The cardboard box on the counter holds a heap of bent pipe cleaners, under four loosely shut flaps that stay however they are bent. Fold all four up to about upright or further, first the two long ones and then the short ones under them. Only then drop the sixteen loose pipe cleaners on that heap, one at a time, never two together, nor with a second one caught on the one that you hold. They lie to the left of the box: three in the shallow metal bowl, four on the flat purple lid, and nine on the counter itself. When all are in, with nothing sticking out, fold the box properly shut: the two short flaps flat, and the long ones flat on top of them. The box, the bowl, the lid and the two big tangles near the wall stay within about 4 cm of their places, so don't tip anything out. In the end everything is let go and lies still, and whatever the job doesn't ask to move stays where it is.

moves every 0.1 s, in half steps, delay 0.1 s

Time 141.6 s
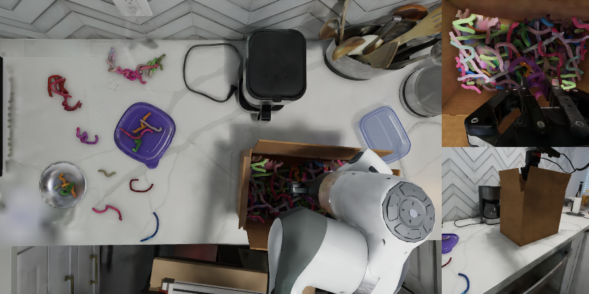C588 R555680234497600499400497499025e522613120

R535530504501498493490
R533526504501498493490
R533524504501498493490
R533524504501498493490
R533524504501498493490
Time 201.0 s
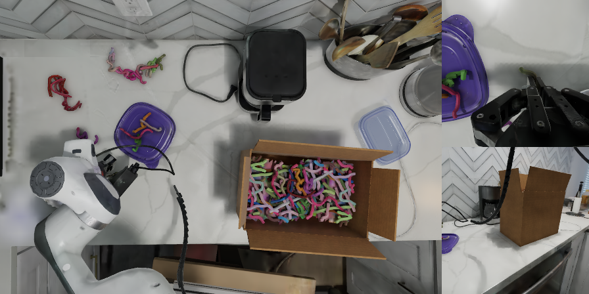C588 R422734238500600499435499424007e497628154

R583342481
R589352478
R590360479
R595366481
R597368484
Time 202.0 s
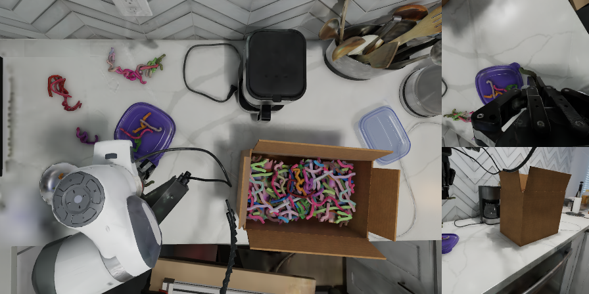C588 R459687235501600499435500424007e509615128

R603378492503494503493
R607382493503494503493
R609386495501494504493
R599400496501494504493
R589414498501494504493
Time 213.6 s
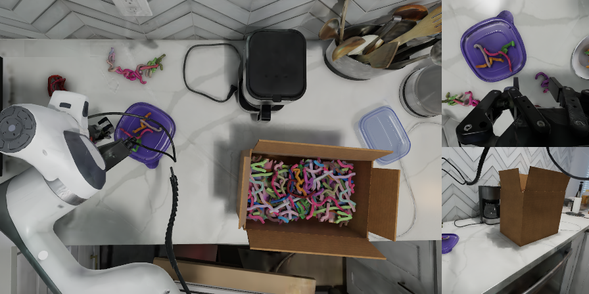C588 R426701260501600500419501441049e494634161

R421558523499512501500
R435550520500510500500
R434558522500510500500
R434562522500512500500
R429570523499512501500
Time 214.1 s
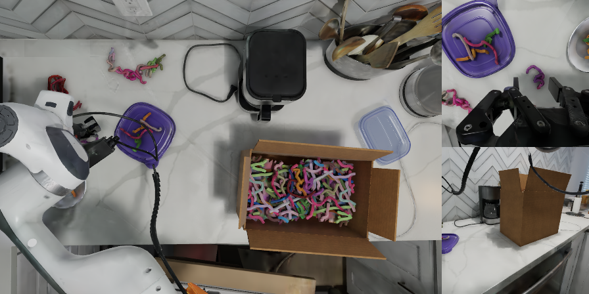C588 R415710262501600500418501443049e487642166

R442558522499512501500
R449568523500512500500
R456576522500512500500
R458584520501510501500
R465572519501510501500
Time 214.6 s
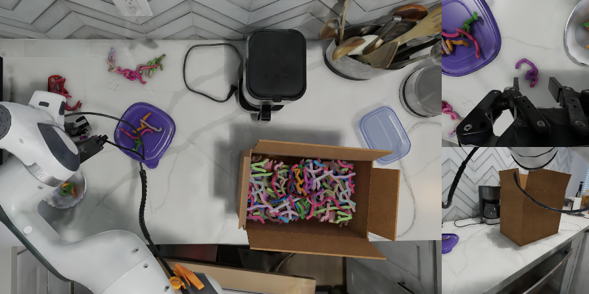C588 R405721264500600499416500446049e481652171

R476568516501508499500
R485560513501508499500
R489554511501508499500
R493548510501508499500
R494542509501508499500
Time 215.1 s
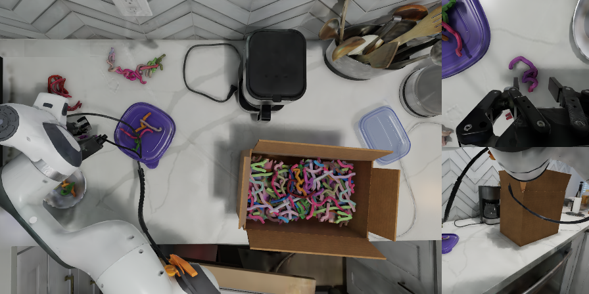C588 R402732265500600500416500446049e479658173

R496536507501508499500
R497534506501508499500
R499532504501508499500
R499532504501508499500
R500534503500506497500
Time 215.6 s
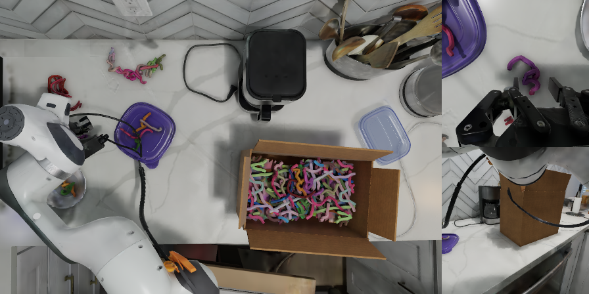C588 R401737266499600500416499446049e478660174

R501528501500506497500
R501524501500506497500
R501518501501506499500
R501514501501506499500
R501514501500506497500
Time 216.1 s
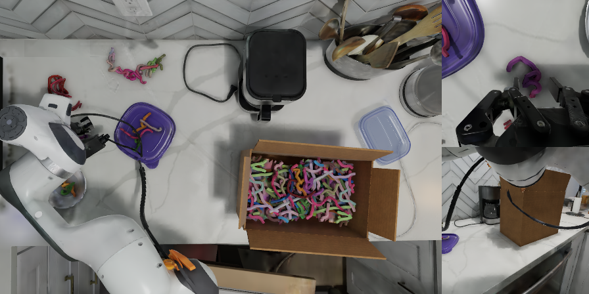C588 R400739266499600500416499446049e478661174

R503514500500506497500
R503512500500506497500
R501508499
hold
hold
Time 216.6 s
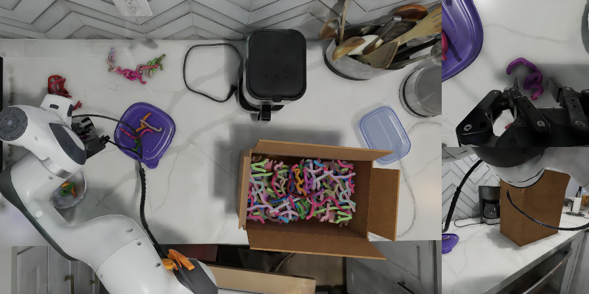C588 R401741266500600500414500448049e477662174

hold
hold
R501500501500500500460
R500500500500500500460
R500500500500500500460
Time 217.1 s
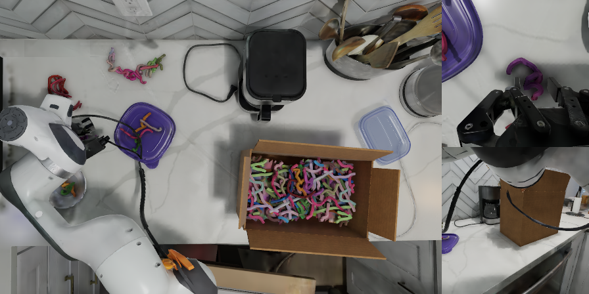C588 R401741266501600500414501449041e477662174

R500500500500500500464
R500500500500500500473
R500500500500500500474
R500500500500500500474
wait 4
R514456497
R531412494
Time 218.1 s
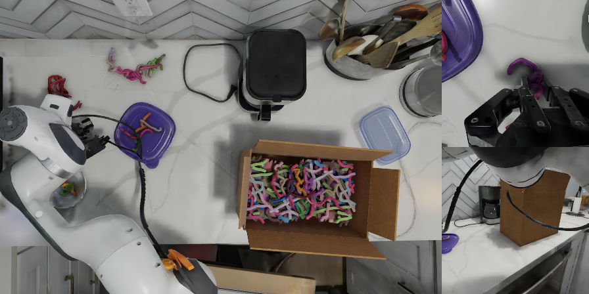C588 R401741266501600500414501449026e478661174

R558376487
R586358475
R609362461494498500490
R620372450492496500490
R623384441489494500490
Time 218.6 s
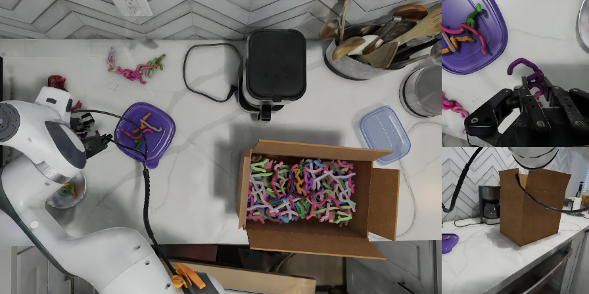C588 R408722269500600504413502451026e482651171

R623392435489492500490
R620396433490492501490
R618398431490492501490
R621400431492492500490
R621402431493492501490
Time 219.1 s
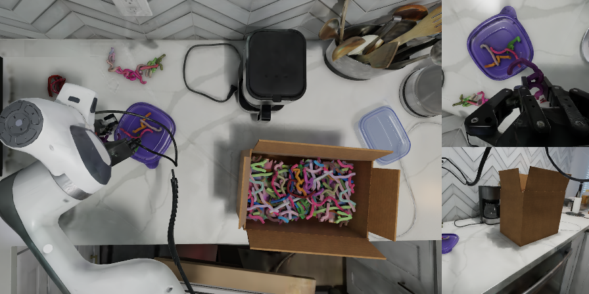C588 R432698264501600503412502452026e495633160

R620404433493492501490
R621408434492492503490
R621410437492492503490
R621412440493492504490
R623416441493492504490
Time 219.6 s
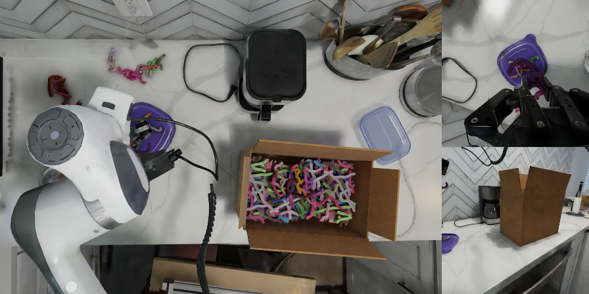C588 R453681259502600503412503452025e504623150

R623418441494490503490
R607430445494490503490
R590442448493490504490
R579452451493490504490
R551470460494490506490
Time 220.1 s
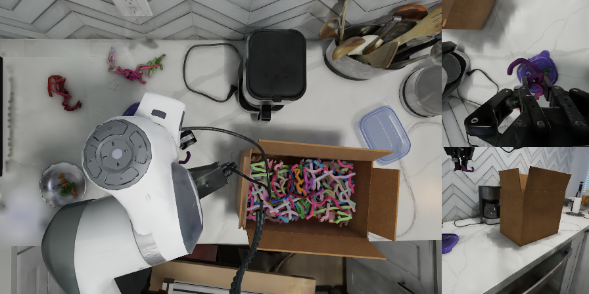C588 R477665253502600503412503452025e510618140

R553474463494492506490
R558474461494492506490
R570468460494490506490
R555474464494490506490
R558474461494490506490
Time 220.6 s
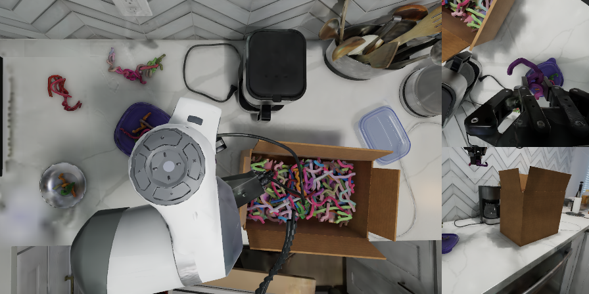C588 R492658250502600502412503453025e513616135

R560478461494490506490
R570478460494490506490
R555482464496492504490
R558486464497492506490
R559490463496490507490
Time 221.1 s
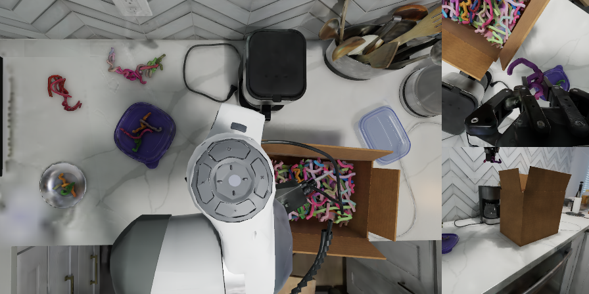C588 R506653247503600502412503453025e516615132

R572494461494490506490
R555496464494490506490
R556502466496490507490
R559508466496490507490
R570510463497490506490
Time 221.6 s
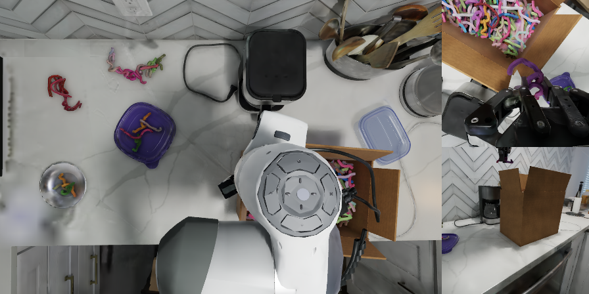C588 R520652244503600501412503453025e518614129

R552508467497490506490
R553516468499490507490
R556522471500490506490
R566530473500490506490
R549524478500490506490
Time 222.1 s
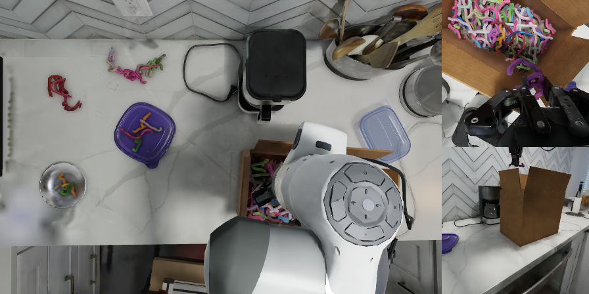C588 R532654240502600499412502452025e519614126

R551530480501492504490
R552536481503490506490
R561542478503490506490
R548534480501490504490
R547540481503492503490
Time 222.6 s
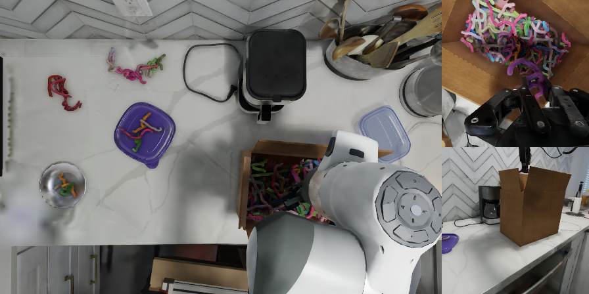C588 R547661237501600499412501452025e521613124

R548544483503490503490
R556552480503490503490
R544542481503490503490
R545546480503492503490
R545550483503492503490
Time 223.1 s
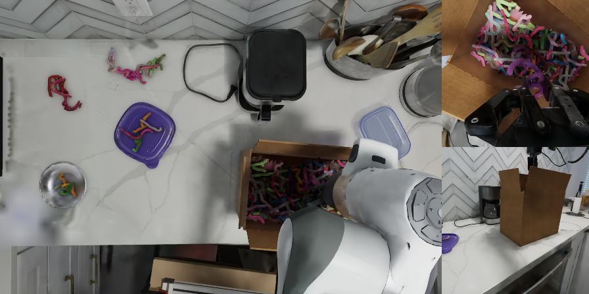C588 R559669235501600499412500452025e522613123

R549556481503490503490
R539548483501490501490
R532544487501490501490
R525540491503490500490
R523536494503492500490
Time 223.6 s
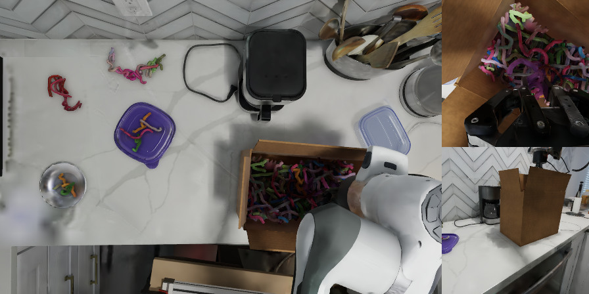C588 R568678232500600499412500452025e524613123

R521534493501492501490
R518528493501492501490
R516522496501490501490
R513520498501490501490
R511518500501492501490
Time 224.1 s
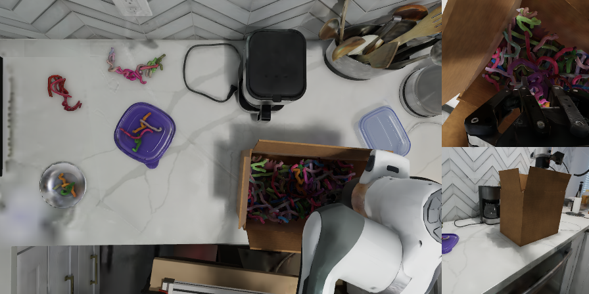C588 R572683231500600499412500452025e524613122

R510518501501492501490
R510518501501492501490
R507514501501492501490
R504510501501492501490
R501506501503492500490
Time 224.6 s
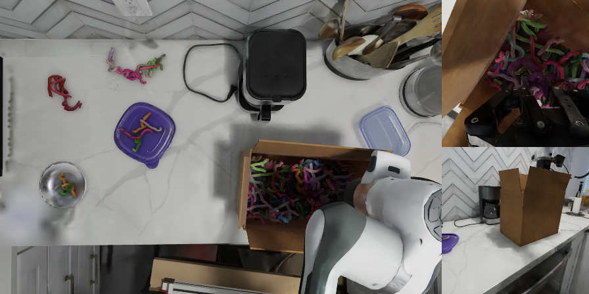C588 R574686230500600499412500452025e524613123

R500504503503490500490
R499502501501492501490
R497500500
R494500500
R493500501
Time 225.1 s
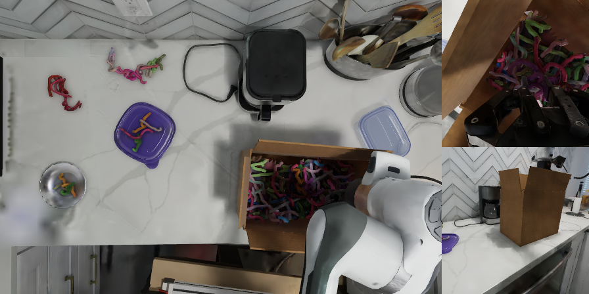C588 R575687230500600500414500449025e524613123

R493500501
R494500500
R497498500
hold
hold
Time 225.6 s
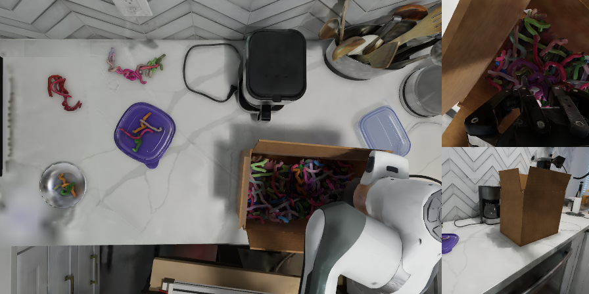C588 R574687231500600500414500449025e524613123

hold
hold
R470464507500500500530
R442428513500500500530
R414398519500500500530
R397382522499500499521
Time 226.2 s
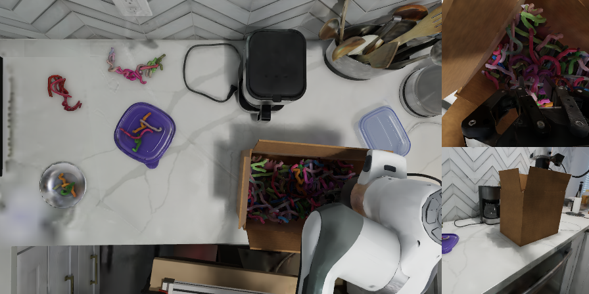C588 R570683232500600501415500447039e524613122

R387386526497500500512
R384396529496498499500
R397416531
R408434530494500500500
R418446529494500500500
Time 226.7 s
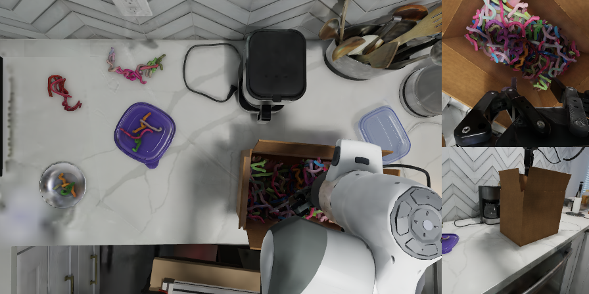C588 R549663237500600503418502443055e521613121

R445466524494502500500
R444472526493504499500
R435474529492504500500
R421470532492502500500
R438476529494504500500
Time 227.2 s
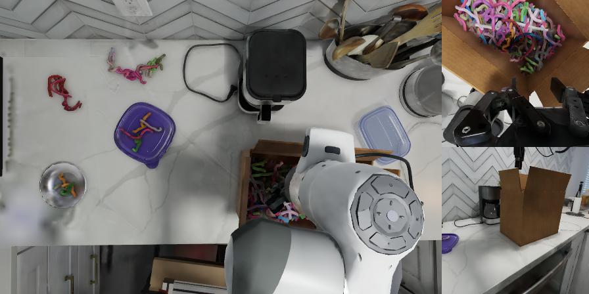C588 R536657240500600503420501440055e520613124

R435480529494504500500
R430484529494502500500
R418486532493502499500
R435488526494504497500
R434496527494504497500
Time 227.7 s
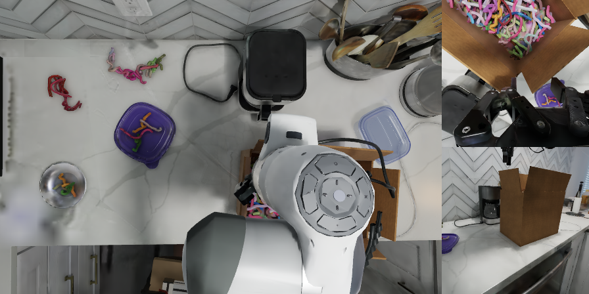C588 R522654245499600502422501437055e518614129

R431502527494502497500
R420508530494502497500
R438506526494504497500
R437514527494504497500
R435520529494504497500
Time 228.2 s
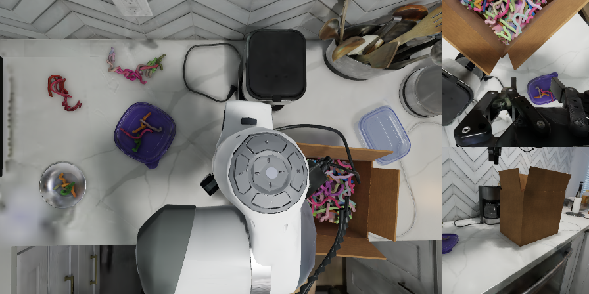C588 R508655249499600502424500435055e516615133

R424526532496502496500
R441520529
R441526532499502496500
R441532534
R432540537501502496500
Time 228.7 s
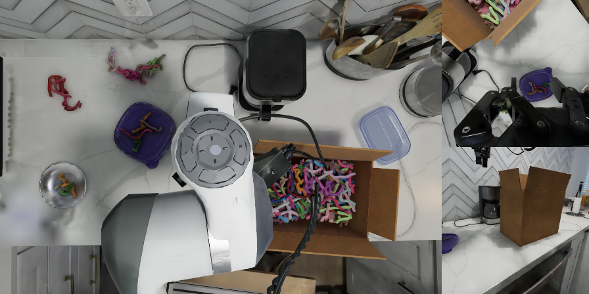C588 R496660252498600500426498432055e514617138

R447532532500504494500
R445538530500504494500
R444544532500502494500
R438552534501502493500
R452542529501502493500
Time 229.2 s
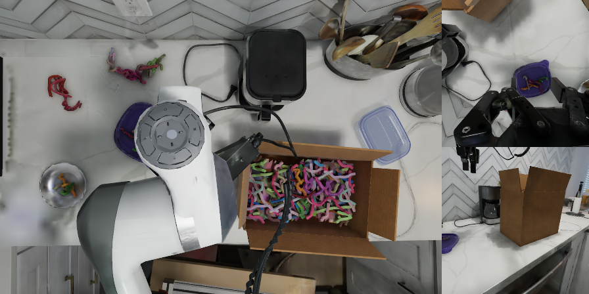C588 R484667256497600500428497430055e512619142

R451548527501502493500
R448552527501502493500
R441560529501502493500
R455550523500504492500
R452554523500504492500
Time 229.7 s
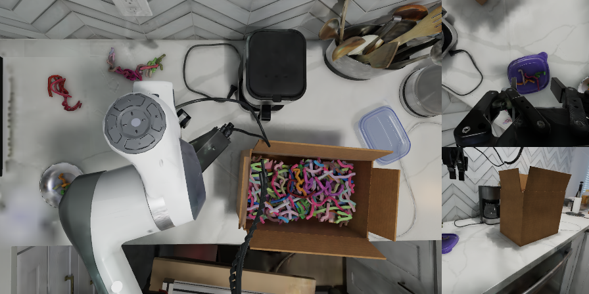C588 R474675259497600500430497428055e510621146

R449556523501502493500
R441562526501502493500
R455550523501502493500
R452554523501502493500
R449556526501502493500
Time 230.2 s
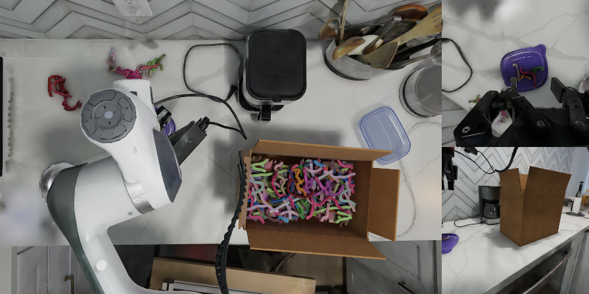C588 R463685262497600499433497426055e507624151

R441562529501502493500
R452550526503502491500
R446550529503502491500
R444552532503502494500
R435558534503500494500
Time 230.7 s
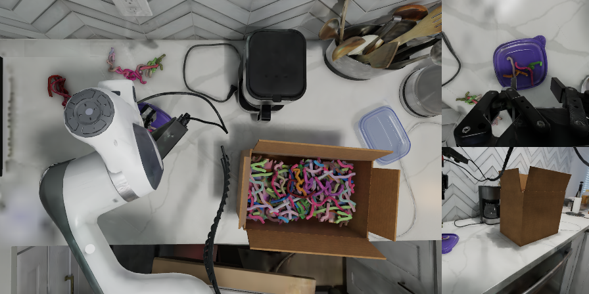C588 R453695264497600499435497424055e504627156

R449548532503502494500
R445550533501502493500
R441552534501502493500
R435556534503502494500
R444548532504502493500
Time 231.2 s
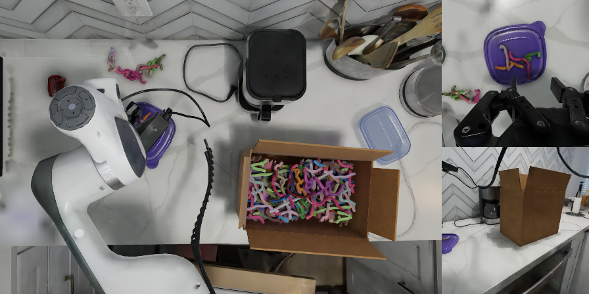C588 R443704267497600498437497422055e500632161

R449544532504504493500
R456536530504504493500
R459532527503504494500
R463528526503506494500
R469526523501506493500
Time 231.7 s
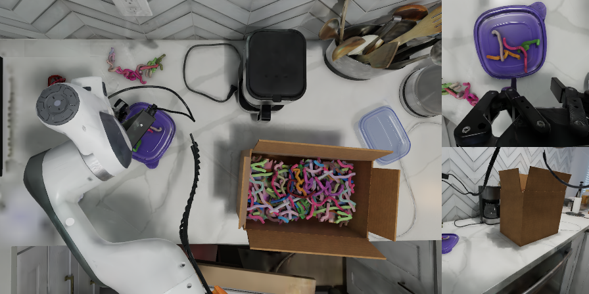C588 R435711269497600499439497421055e496638166

R473524521503506491500
R478522520503506491500
R480520517503506491500
R480518514501506493500
R482518513501506493500
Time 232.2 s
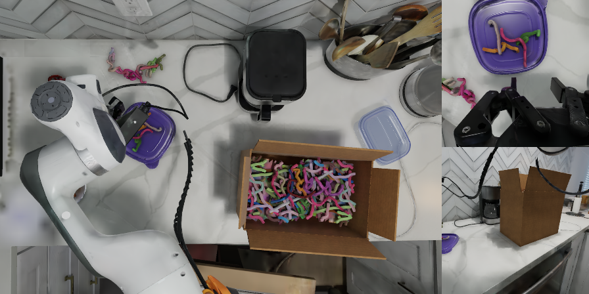C588 R430714271497600499439497421055e494642169

R486514511501506493500
R490512510503506491500
R494508509503506491500
R496508507503506491500
R496508507503506491500
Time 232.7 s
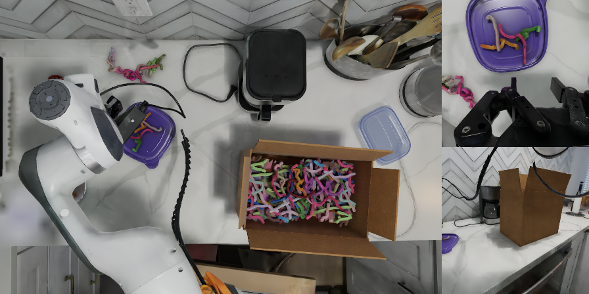C588 R429716272496600499439497421055e493643170

R496508507501506493500
R496508504501504493500
R500506503500502494500
R504502501
R506498500
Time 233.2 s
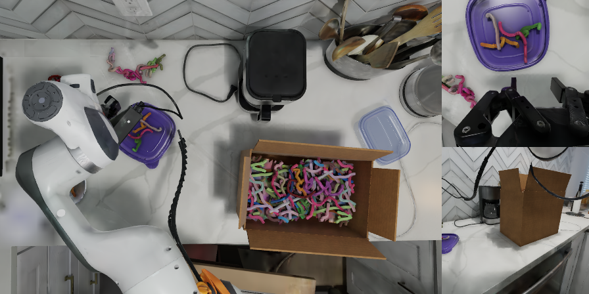C588 R428717273499600501437500422055e491645171

R506496500
R504498499
hold
hold
hold
R508528491500500500475
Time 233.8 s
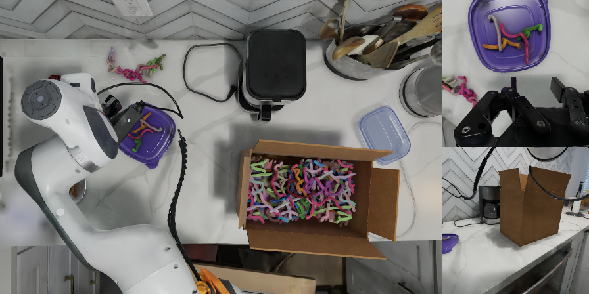C588 R428716273500600500437500423055e491645171

R518556484500500500475
R522574480500500500478
R521564481501500501488
R520554483
R517542486
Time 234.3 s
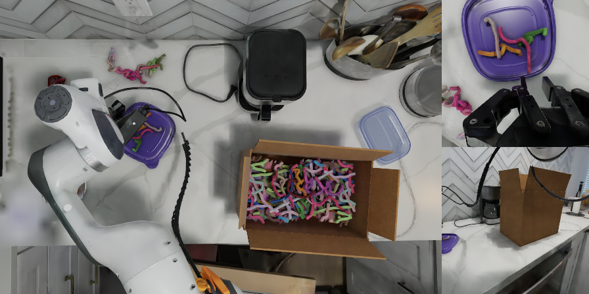C588 R430727272502600499437500423030e491646171

R515534484
R514530486
R513524487
R513518487
R511516489
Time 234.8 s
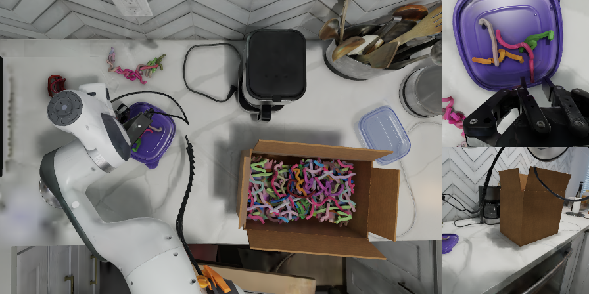C588 R431734271501600499437500423030e492645171

R511514489
R511514491
R511514491
R510508493
R510502493
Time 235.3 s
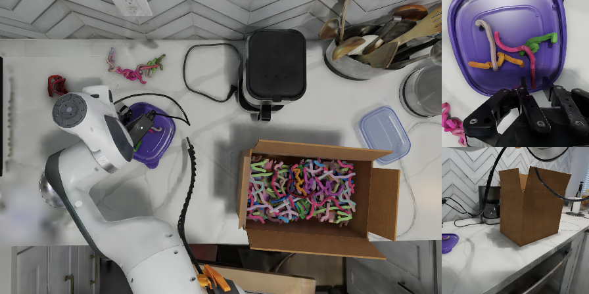C588 R432738270501600499437500423030e492645171

R507500493
R507498493
R507498493
R507496493
R508498491
R506500489
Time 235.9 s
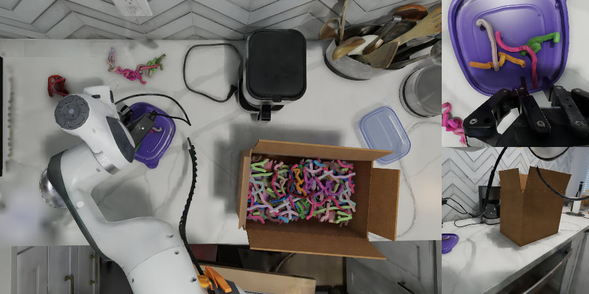C588 R432737271501600500436501423030e493645171

R503502489
R500504492
R497504497
hold
hold
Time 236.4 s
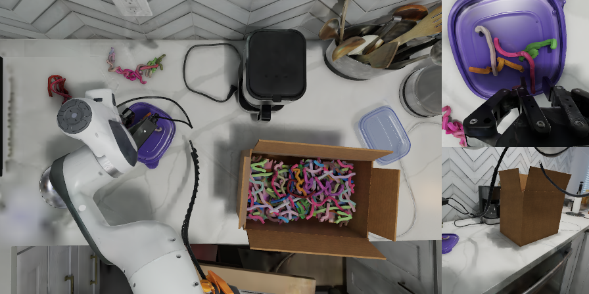C588 R433738269500600500436501423030e494643170

R499500504
R499500504
R499500504
R499500504
R497500503
R497500503
R499500504
R499500504500500500470
R499500504500500500470
R499500504499500501473
R497502503499500501483
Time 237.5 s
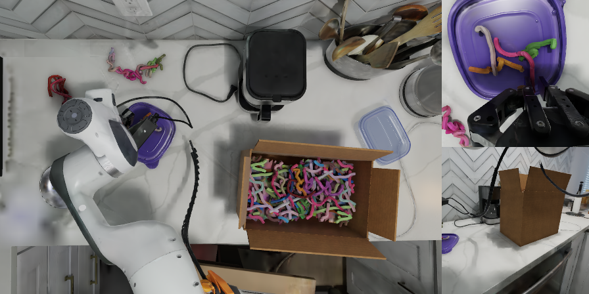C588 R433737269500600500437500423017e494643170

R499502501499500501493
R497504500497500500495
R497504500497500500495
R499502499497500500495
hold
